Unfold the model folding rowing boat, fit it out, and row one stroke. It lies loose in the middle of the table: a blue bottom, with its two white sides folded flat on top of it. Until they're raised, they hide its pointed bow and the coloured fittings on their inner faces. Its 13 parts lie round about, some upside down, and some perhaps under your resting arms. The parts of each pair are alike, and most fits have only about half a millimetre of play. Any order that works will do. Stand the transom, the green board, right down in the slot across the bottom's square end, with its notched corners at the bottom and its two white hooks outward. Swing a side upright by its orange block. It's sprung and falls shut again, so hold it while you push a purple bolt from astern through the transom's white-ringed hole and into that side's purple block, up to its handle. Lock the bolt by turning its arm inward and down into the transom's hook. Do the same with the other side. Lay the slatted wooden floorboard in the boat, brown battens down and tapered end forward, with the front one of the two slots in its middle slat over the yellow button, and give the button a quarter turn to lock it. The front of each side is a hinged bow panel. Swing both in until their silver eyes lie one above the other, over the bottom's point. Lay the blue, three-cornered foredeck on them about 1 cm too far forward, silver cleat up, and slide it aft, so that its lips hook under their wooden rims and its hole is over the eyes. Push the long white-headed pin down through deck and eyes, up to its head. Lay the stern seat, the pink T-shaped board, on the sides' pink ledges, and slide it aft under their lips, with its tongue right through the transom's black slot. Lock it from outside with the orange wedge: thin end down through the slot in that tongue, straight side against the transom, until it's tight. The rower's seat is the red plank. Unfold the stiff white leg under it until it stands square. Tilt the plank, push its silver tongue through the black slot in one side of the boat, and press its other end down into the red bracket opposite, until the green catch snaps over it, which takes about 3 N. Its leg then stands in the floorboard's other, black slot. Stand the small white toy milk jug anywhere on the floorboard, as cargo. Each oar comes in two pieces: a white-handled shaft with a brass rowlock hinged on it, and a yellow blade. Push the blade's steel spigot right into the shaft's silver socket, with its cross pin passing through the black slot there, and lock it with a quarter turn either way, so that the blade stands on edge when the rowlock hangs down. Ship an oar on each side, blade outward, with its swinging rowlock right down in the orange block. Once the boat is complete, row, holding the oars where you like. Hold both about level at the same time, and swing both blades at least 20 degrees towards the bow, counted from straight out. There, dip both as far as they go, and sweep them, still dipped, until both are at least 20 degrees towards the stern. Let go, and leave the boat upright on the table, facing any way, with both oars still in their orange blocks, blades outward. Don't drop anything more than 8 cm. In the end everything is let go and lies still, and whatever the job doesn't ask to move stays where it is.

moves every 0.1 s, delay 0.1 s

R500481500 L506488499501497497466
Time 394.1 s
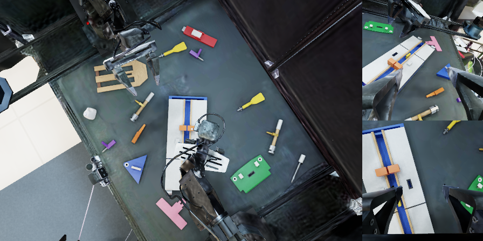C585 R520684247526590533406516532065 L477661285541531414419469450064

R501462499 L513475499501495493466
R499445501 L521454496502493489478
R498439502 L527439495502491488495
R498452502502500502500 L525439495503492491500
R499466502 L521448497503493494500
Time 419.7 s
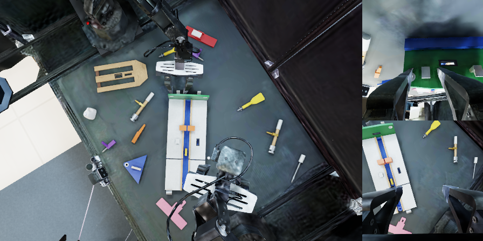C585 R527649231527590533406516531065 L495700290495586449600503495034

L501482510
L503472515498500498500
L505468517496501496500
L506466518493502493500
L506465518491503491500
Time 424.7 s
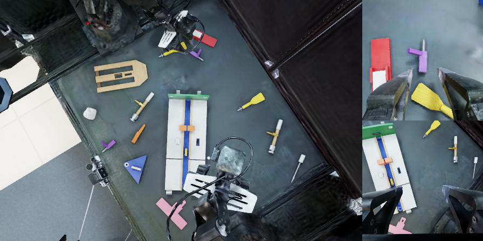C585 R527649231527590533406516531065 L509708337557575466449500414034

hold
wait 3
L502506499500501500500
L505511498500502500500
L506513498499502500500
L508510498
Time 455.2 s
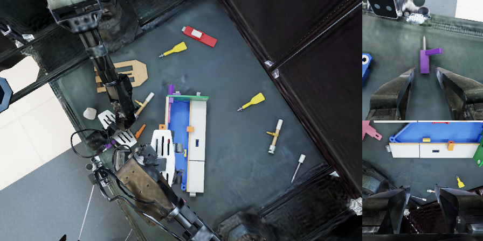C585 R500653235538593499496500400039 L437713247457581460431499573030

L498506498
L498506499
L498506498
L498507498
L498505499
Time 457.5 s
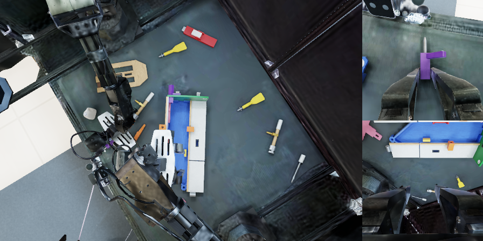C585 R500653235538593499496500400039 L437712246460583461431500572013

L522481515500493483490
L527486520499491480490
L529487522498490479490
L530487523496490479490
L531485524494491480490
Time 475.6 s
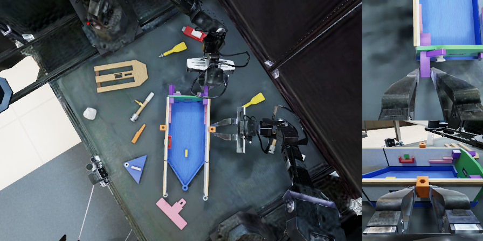C585 R524696259405530505495501400018 L523700294495582443400495502013

R501502501 L500499497499499480490
L499500497499499478490
L499500498499499478490
R501502501 L498500498499499479490
L499499498498498479490
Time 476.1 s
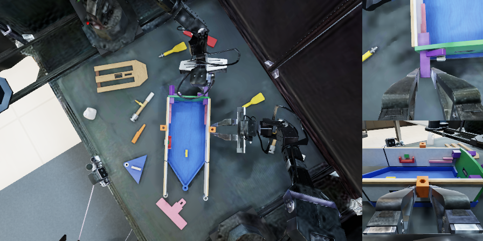C585 R524696258405530505495501400018 L524699294521579442404528503013

R501502501 L498499498498498482490
R500502501 L497499497498498485490
R500502502 L497499498498498487490
R499502502 L496500498499498489490
R500502502 L496499498498498490490
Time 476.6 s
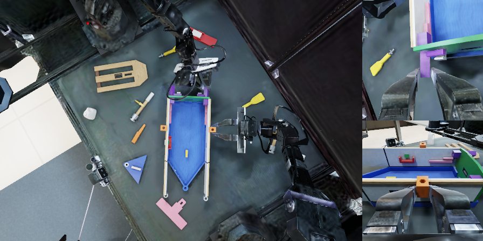C585 R524696258405530505495501400018 L524699294541570441415552503013

R500502502 L496499498498498491490
R500502502 L496499498498498492490
R500502502 L496499498498499492490
R500502502 L496500498498500492490
R500502502 L496500498497500491490
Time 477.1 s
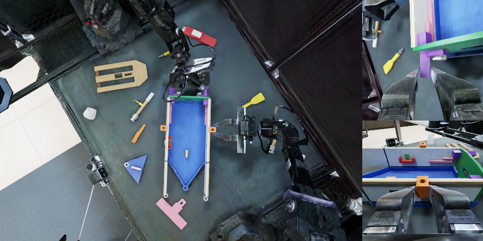C585 R524696258405530505495501400018 L524698294552563442424565503013

R500502502 L496500498497500489490
R499502502 L496500498497500488490
R500502502 L496501498497499489490
R499502502 L496501498497500491490
R500502502 L496501497498501495490
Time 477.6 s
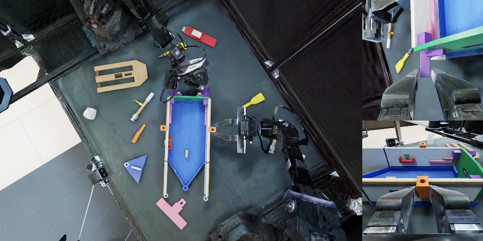C585 R524696258405530505495501400018 L524697294563552442436577500013

R500502502 L495501497499502497490
R500502502 L496501497
R499502502 L496501497499503499490
R500502502 L496502498
R500502502 L496501497500503499490
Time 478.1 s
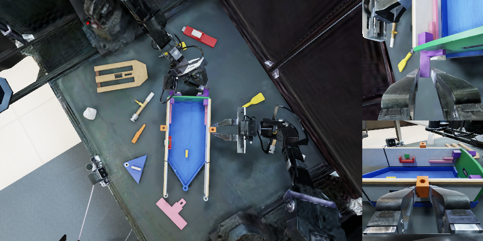C585 R524696258405530505495501400018 L524697294564551442437578499013

R500501502 L496501497500503499490
R500502502 L496501497500503499490
R500502502 L496501497500503499490
R500502502 L496501498
R499502502 L496501497
R500502502 L496501497
R500502502 L496501497
R500502502500501499523 L497501498
R500502502500501499523 L499500499
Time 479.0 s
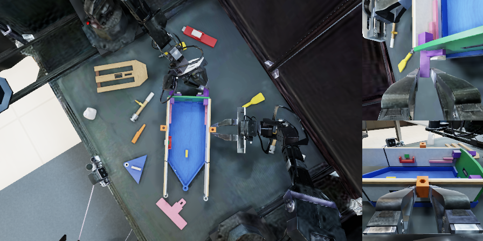C585 R525697258405530505495501400021 L524697294563550441437578499013

R500501501500501499518 L499500500500502499525
R498497499 L502501504500500500525
R497496499 L504501506500498500519
R498496500 L506504510501497501500
R498496500 L507504512501496502500
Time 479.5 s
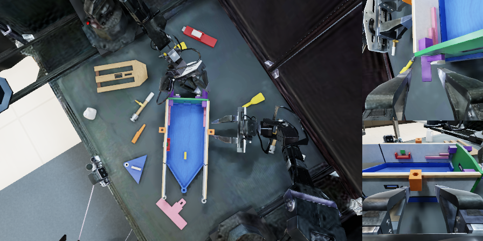C585 R525698259405531506494500400039 L522696290561549438439579502036

R498496500 L506504512501497502500
R498497500 L506503510501497501500
R499498500 L506502509500497501500
R499498499 L503502506
R499498499 L501502503
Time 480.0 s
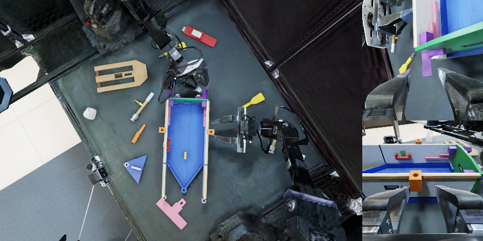C585 R525698259405531506494501400039 L524697293562549439438579501036

R499498500 L500502501
R508490499
R516482499
R519482499 L495497505
R520485502 L491494510
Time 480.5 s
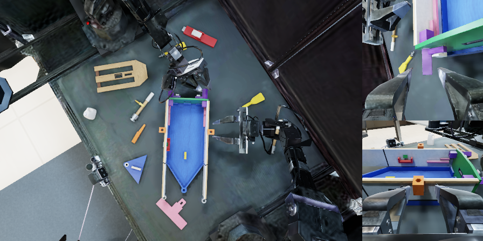C585 R527693258405530505495500400039 L524697293562550439438578501036

R513492502 L483487515499499501500
R508496503 L477483518498498502500
R505499503 L475481515494494507508
R505500503 L473482511491491511508
R505500503 L472484507490490513505
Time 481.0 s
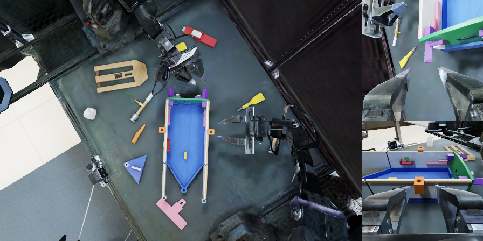C585 R530691258405530505495501400039 L516689300564550441431571487043

R505500503 L470487503489490514500
R504500502 L470491502489490515500
R503501501 L471493503489490516500
L471497504489490516500
L471498503490490516500
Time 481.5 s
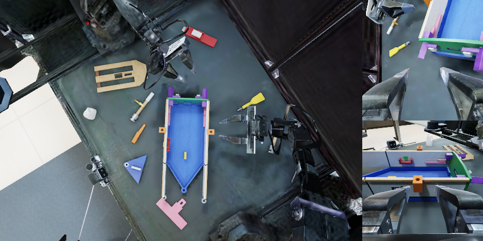C585 R531690258405531506494501400039 L505684303562554443422549461043

L471502503491490517500
L471503503491490517500
L472506503491490517500
L472508503492490518500
L472509503492490518500
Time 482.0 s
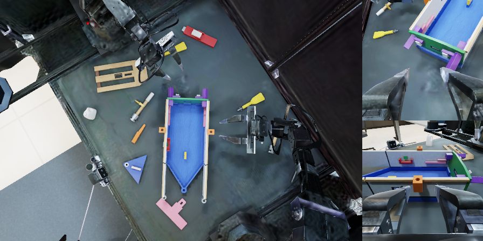C585 R531690258405531506494501400039 L494684305558560445422521441043

L472511504493490518500
L472513504494489518500
L472514504496489518500
L472515503498490517500
L473516504499491516500
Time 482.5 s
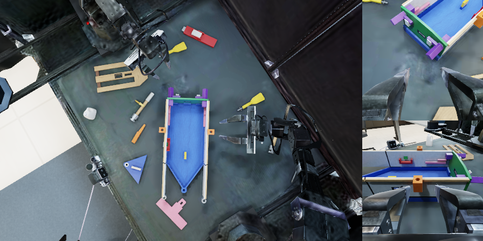C585 R531690258405531506494501400039 L485687306551568448434493425043

L473517505500491517500
L473518506501490518500
L472518506502489518500
L473518505502488517500
L473518505504488517500
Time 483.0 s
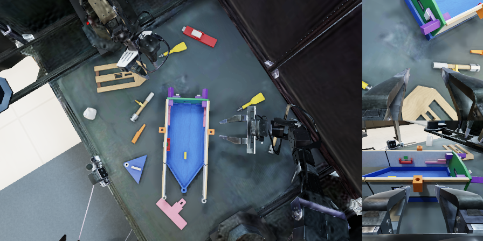C585 R531690258405531506494501400039 L472694309540581456459473413043

L474517505505489516500
L474518506507489516500
L475516504508488515500
L474515504510488514500
L474515503511488513500
